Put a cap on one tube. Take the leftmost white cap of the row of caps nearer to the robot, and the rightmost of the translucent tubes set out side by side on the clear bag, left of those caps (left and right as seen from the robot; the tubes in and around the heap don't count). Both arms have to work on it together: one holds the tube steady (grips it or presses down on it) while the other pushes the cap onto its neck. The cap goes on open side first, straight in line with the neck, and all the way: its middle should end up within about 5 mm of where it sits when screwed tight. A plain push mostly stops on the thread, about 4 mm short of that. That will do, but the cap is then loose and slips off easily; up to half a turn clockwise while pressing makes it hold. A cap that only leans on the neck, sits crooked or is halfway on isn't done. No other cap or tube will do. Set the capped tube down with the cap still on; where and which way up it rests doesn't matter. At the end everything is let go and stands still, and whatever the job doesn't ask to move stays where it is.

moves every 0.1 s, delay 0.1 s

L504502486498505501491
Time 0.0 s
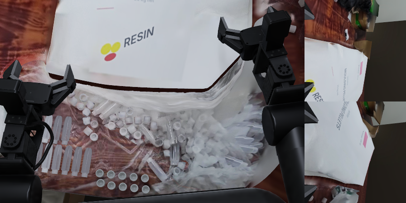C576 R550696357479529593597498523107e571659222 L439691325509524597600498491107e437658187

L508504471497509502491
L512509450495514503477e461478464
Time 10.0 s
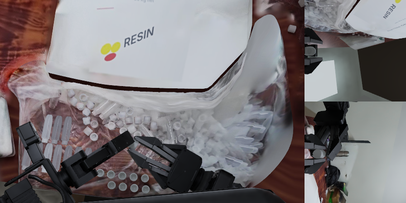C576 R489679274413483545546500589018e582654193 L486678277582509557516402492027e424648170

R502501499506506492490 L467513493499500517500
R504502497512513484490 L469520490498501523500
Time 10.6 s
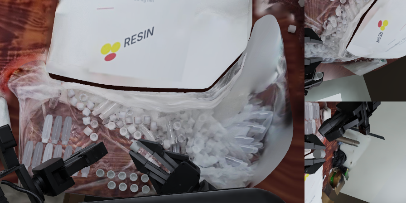C576 R491680273422495562560466573018e583649183 L471689273571545554557418494027e415642167

R507501495513515482490 L486522489498502525500
R507502496513516482490 L489522489498502524500
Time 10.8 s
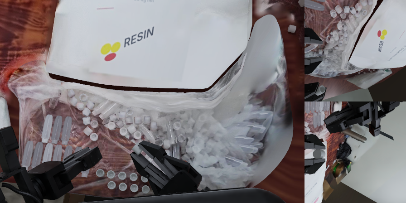C576 R492681272428498570561451562018e582647178 L467694271562558553571430494027e414641166

R505501498521509475490e501492489 L491522489498503524500
R502500499528503466490e511496499 L492522489498503524500
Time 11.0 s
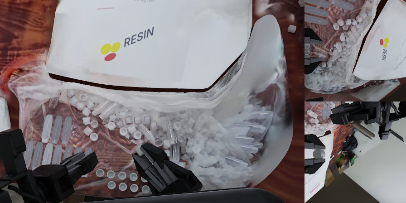C576 R493681271436500577554429545018e581644174 L463700268548572551585448494027e413640166

R501498501531500462490 L492521491499502524500
R499497500531500463490 L493521491499502523500
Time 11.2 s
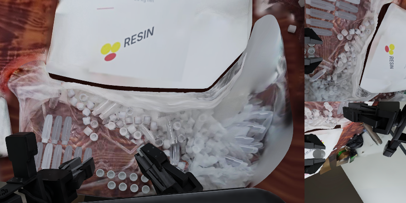C576 R493682272436500577537412531018e583644174 L461704267537578550592460494027e414640166

R500498499531500463490 L495521491498503523500
R499499499530500463490 L495521492499503523500
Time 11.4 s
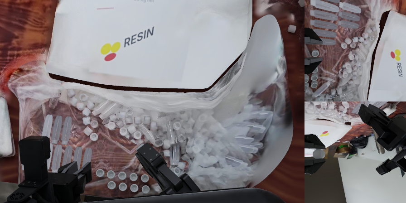C576 R493681272436500577510401508018e583643173 L459709265523584548597477493027e414642167

R499499499528500465490e505501505 L498515495500502517500
R500500499527500466490e505503507 L501511495499501511500
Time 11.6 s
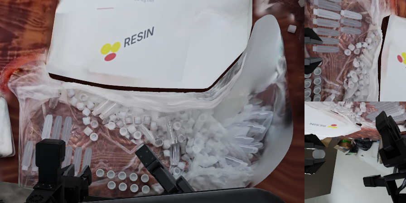C576 R493681272436500577483403486018e583643173 L457712264510587548599493491027e416643168

R499500499522499473490 L500505498499500505500
R500501500516500480490 L501502500
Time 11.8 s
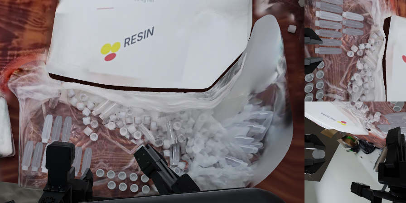C576 R493681271436500577461414468018e584644174 L457714263505588547600499491027e417644169

R500501501508501490490
hold
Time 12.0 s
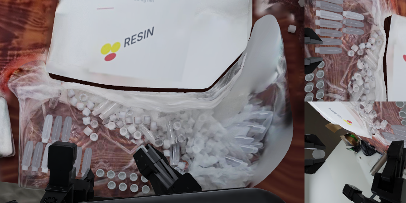C576 R493681271436500577451423459018e584644175 L458714263505588547600500491027e417645169

hold
hold
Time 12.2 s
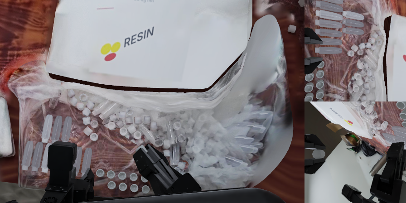C576 R493681271436500577450423459018e583644174 L458714263505588547600500491027e417645169

hold
L501507510
L504513520500501500500
L506514525
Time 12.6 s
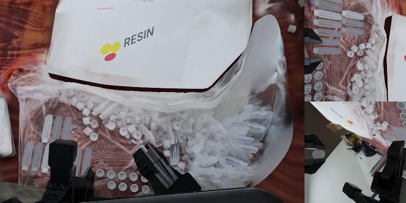C576 R493681271436500577450423459018e583644174 L458717266505589546600500491027e418647172

L505511523501502500500
L504509518
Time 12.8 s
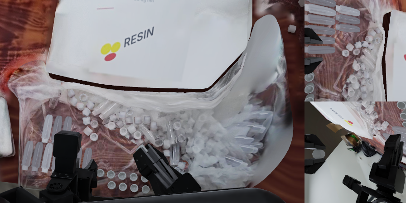C576 R493681271436500577450423459018e583644174 L459719269505589546599500490027e419649176

L502509510
L502510503
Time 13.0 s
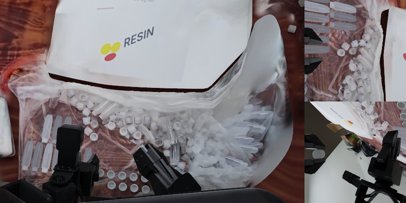C576 R493681271436500577450423459018e583644174 L459722273505588547599500489027e419651179

L503509499
L504507499
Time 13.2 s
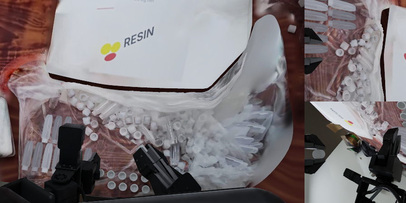C576 R493681271436500577450423459018e583644174 L459723273505588547599500489027e420651179

L505506500
L505506499
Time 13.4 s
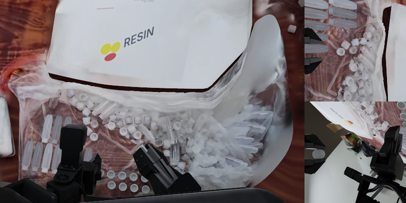C576 R493681271436500577450423459018e583644174 L460725273505588547599500489027e420651179

L504504499
L502504500
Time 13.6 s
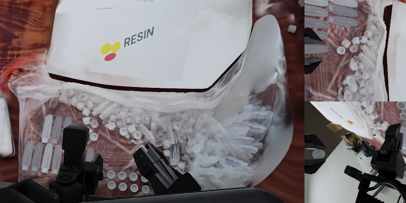C576 R493681271436500577450423459018e583644174 L461726272505588547599500489027e420651180

L502505500
L501505500
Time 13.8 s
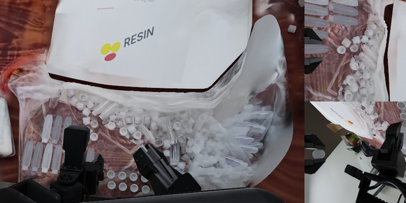C576 R493681271436500577450423459018e583644174 L461726273505588547599500489027e420651180

L501503499
L501501500500500500482
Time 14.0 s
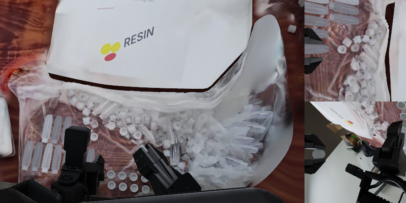C576 R493681271436500577450423459018e583644174 L461727272505588547599500489027e420652180

L501500500500500500482
L501500500500500500488
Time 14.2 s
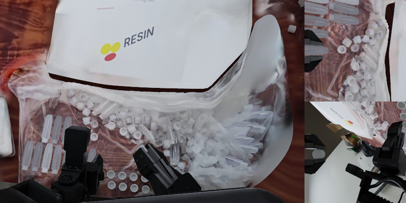C576 R493681271436500577450423459018e583644174 L461727273505588547599500489020e421652180

L501500500500500501492
L501500500500500501492
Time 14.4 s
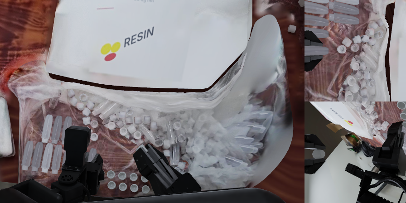C576 R493681271436500577450423459018e583644174 L461727273505588547599500489019e421652180

L501500500500500500491
hold
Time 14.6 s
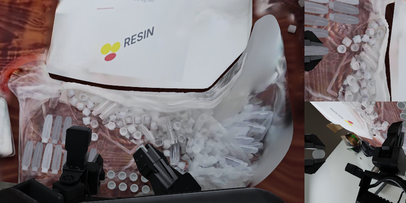C576 R493681271436500577450423459018e583644174 L461727273505588547599500489019e421652180

hold
hold
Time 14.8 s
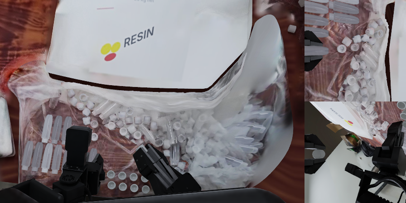C576 R493681271436500577450423459018e583644174 L462727273505588547599500489019e421652180

hold
L501485501501498498490
L502471503501496496490
L507457508503489489490
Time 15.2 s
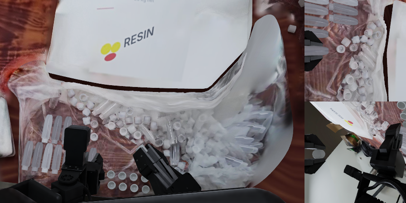C576 R493681271436500577450423459018e583644174 L462722273506588547600498492019e422652178

L510450512505484483490
L511453512506481481490
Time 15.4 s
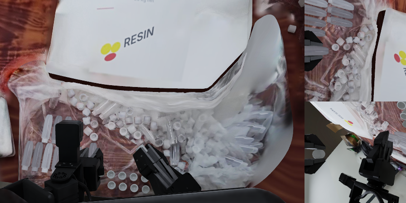C576 R493681271436500577450423459018e583644174 L464714275510586550599489499019e425652176

L510460512506480481490
L512465510505481481490e517495483
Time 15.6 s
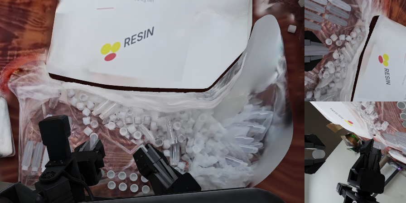C576 R493681271436500577450423459018e583644174 L466705278514582556596475512019e431651172

L513467510505481481490e512494486
L514471510505482482490
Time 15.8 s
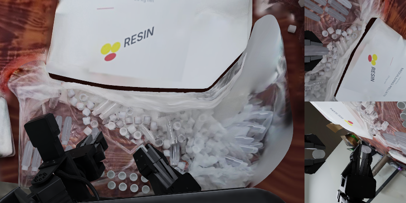C576 R493681271436500577450423459018e583644174 L468697281517577561589462524019e436650169

L518471509505482481490
L521472508505482480490e523493486
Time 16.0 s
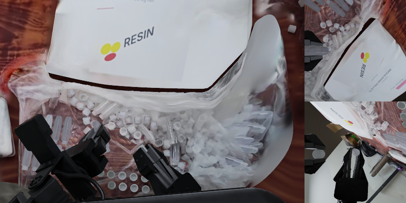C576 R493681271436500577450423459018e583644174 L472690284518571568577447535019e441649165

L524472507505482479490e520492487
L524482502503488485490
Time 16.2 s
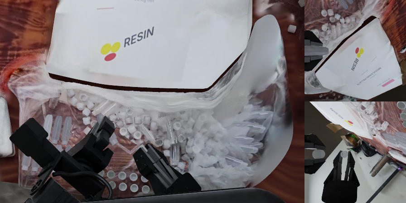C576 R493681271436500577450423459018e583644174 L474685286518566572567438541019e445648163

L523488499502492491490
L513495498501496496490e501498497
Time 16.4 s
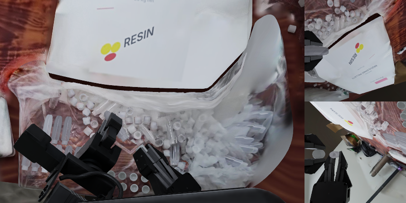C576 R493681271436500577450423459018e583644174 L479682287518563575558431544019e449646162

L507499498e491501500
L502501499
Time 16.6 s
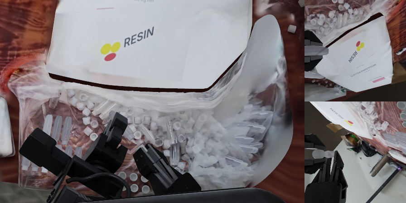C576 R493681271436500577450423459018e583644174 L481681286518562576554429545019e450646161

hold
hold
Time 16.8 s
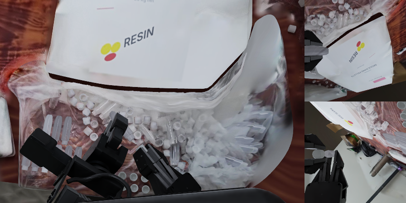C576 R493681271436500577450423459018e583644174 L481681286518562576555429545019e449646161

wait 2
R498500502
R497500505
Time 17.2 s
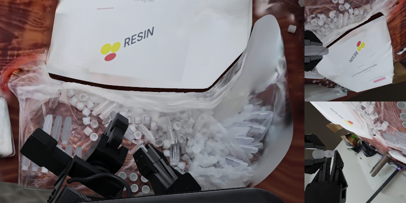C576 R493681272436500577450423459018e583644175 L481681286518562576555429545019e449646161

R495500506
R495500506
